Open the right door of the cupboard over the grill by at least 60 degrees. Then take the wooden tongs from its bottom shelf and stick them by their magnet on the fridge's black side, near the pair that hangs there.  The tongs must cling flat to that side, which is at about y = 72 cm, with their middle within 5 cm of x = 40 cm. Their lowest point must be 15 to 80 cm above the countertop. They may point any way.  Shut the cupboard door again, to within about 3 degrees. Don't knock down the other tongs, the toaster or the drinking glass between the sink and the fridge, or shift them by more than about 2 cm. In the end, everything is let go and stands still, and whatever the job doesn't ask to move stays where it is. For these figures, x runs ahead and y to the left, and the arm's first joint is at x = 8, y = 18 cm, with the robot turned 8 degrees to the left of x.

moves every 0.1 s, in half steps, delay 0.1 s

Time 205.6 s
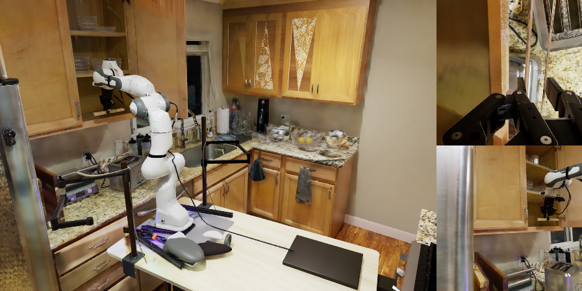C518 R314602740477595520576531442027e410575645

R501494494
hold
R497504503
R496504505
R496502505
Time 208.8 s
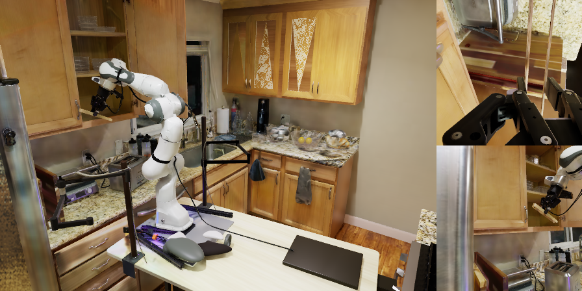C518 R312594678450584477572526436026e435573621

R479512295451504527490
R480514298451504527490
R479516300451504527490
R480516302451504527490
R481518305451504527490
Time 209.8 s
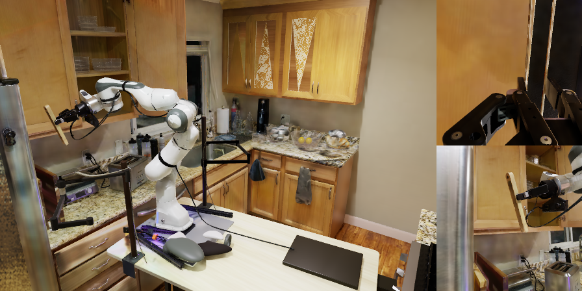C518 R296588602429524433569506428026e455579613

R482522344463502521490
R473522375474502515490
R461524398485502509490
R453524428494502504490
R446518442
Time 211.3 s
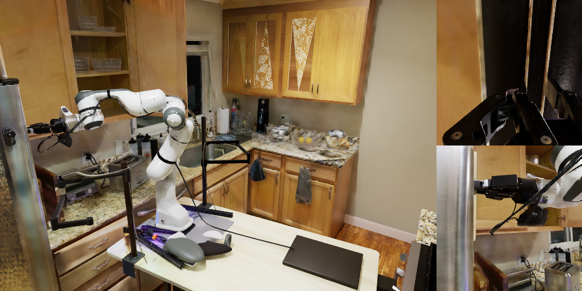C518 R283589569428501430570499428026e445575615

R494514489
R494514489
R494514489505502498490
R494514489505502498490
R497512488
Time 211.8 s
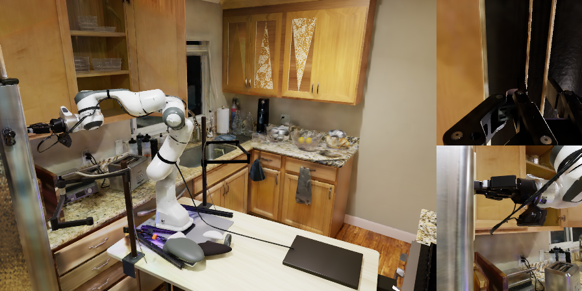C518 R282589569428501431569499428025e444575614

R497512488
R497512486
R497512486
R497512486
R497512486
R497512486
R499506493
R498500499
R500500500505500498520
R502500501503500497520
R502504501503500497520
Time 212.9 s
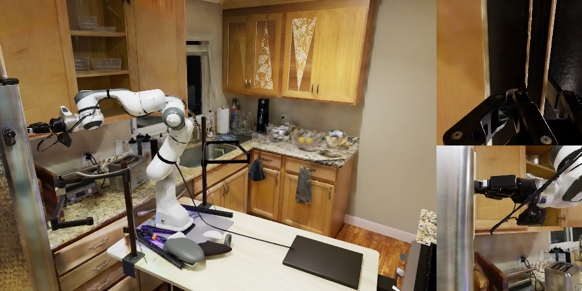C518 R282588569427501431569500427032e444575614

R503508499503500497512
R503510499
R503512499
R504512500
R504510500
R504510500
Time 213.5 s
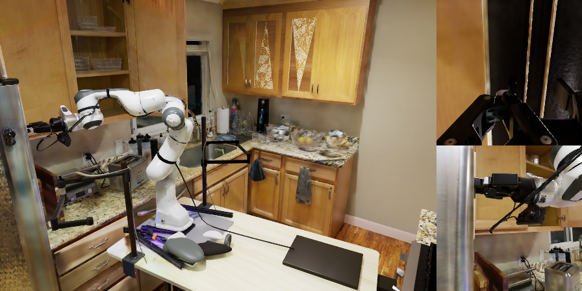C518 R282588569427501431569500427045e444575614

R504508502
R504506502
R504504502
R504502502
R504502502
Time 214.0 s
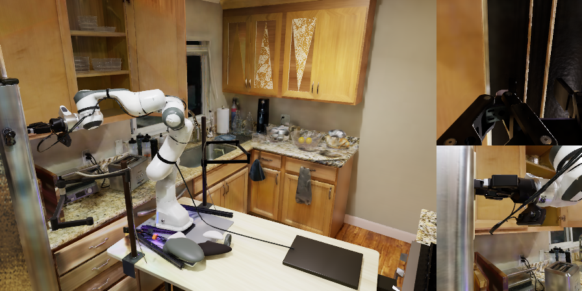C518 R282589569428502431569500427045e444575614

R504500502
R504500502
R504500500
R504500500
R504500500
R504500502
hold
R516500513
R528498527
R551496548
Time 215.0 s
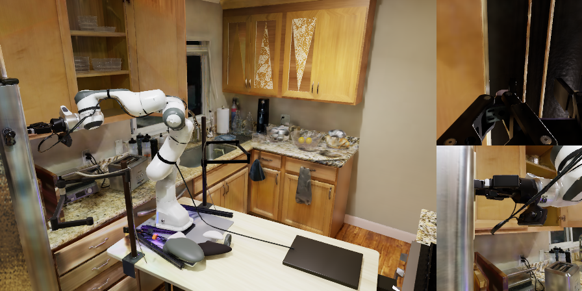C518 R283590570427503432568500427045e447576613

R572494566
R602488592500504496500
R627484611503508488500
R646478627508520477489
R660472636509528469489
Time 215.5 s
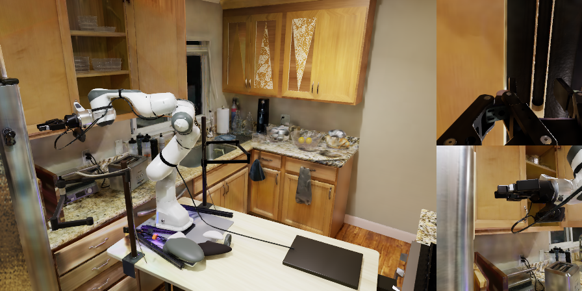C518 R296588589422512438562499422043e461584610

R664470642509536463484
R661474647511542459493
R659480648512542457486
R651486651513544455492
R644488653512542457487
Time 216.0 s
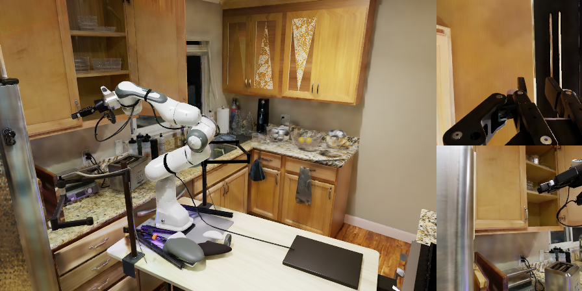C518 R327582622414541468533495406018e480603597

R637482652510542456494
R633476648508538460490
R628472648509534465495
R626472647505528472492
R624474647504526476500
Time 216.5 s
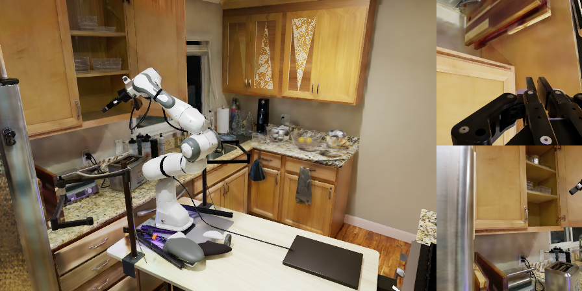C518 R351580648419559495505499400007e479609586

R621476645502522481495
R619478644500518485500
R614480645499514491500
R613482644501510494500
R612486646501506498500
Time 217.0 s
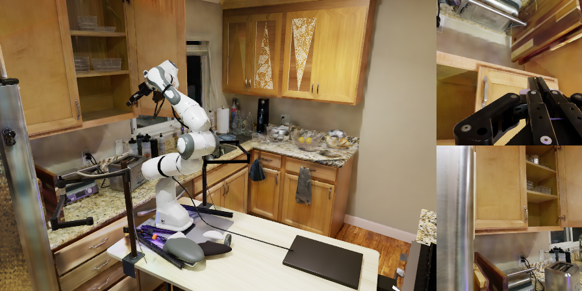C518 R376577675423563512486501401002e476608585

R612488646502504501500
R614490646501504503498
R614490646502504505498
R613490648502504505498
R612490650502504505498
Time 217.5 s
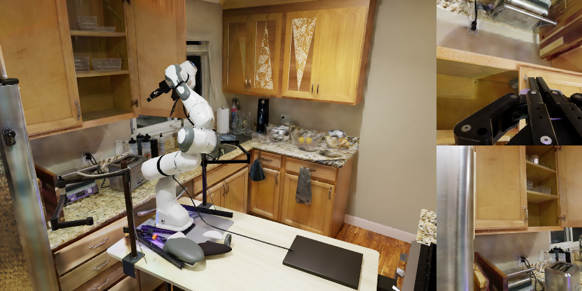C518 R399575700421558521475501403002e477604590

R610488654502504505498
R607488657504504506498
R604488660505504504498
R602486663505504504498
R603486666505506504498
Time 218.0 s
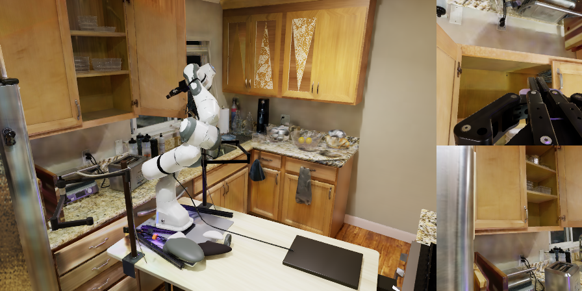C518 R424574724419551528467500406002e479599601

R604484668507508505498
R604484668507508503498
R604484668507508503498
R600482669508508501498
R596480667508508501498
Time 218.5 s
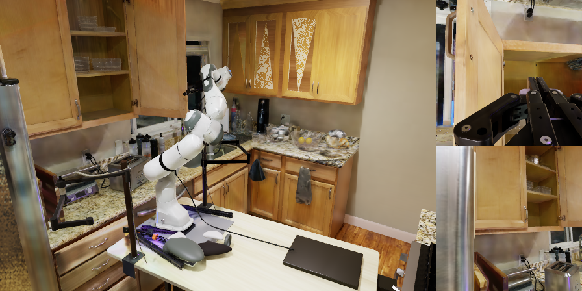C518 R447573750418543536458497409002e482597620

R562478666508506497498
R530478663507502494498
R483476647507498490498
R450474633507496488498
R423470593508496486498
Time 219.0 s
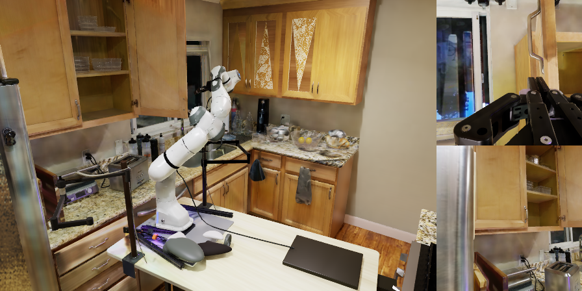C518 R456575778417539540455495411002e484598642

R411466562506498485498
R425466533506502485498
R439472520506502485498
R458476512507502488498
R466482509507500490498
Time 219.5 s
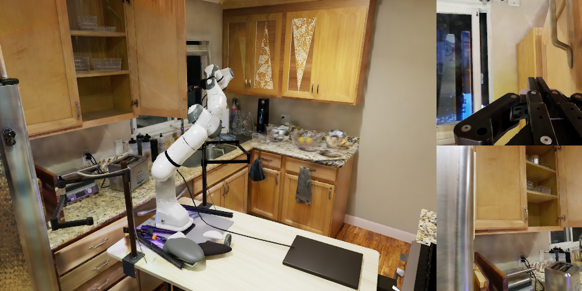C518 R446573785418541540455496411002e480597651

R471484507506500492498
R473484506506500492498
R473484506506500492498
R472484505506498492498
R473486506506498492498
R478488506507498494498
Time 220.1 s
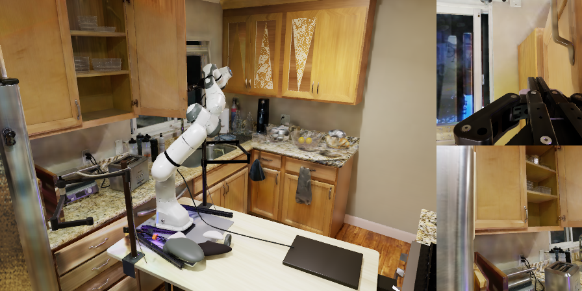C518 R444572785419542540455497411002e479595651

R487490505505498498498
R497494503
hold
R506500501
R506500501
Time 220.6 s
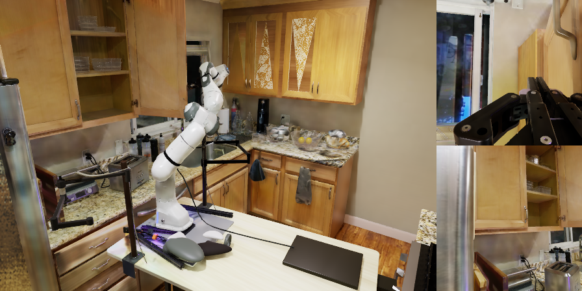C518 R442571786420543541455500411002e477593651

R504500500
hold
hold
hold
hold
